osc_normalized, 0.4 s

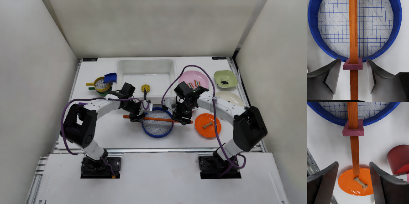R 221 -130 93, 2 27 -96, 99 -13 -1, 55. L 244 91 69, -7 -70 -71, -99 10 -1, 46. Camera -201 36 959, 52 0 -85, -1 -100 0

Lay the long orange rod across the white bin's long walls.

[0.040, -0.262, 0.150, 0.070, -0.059, -0.406, -0.29, -0.008, -0.033, 0.097, -0.004, -0.001, 0.001, -0.05]
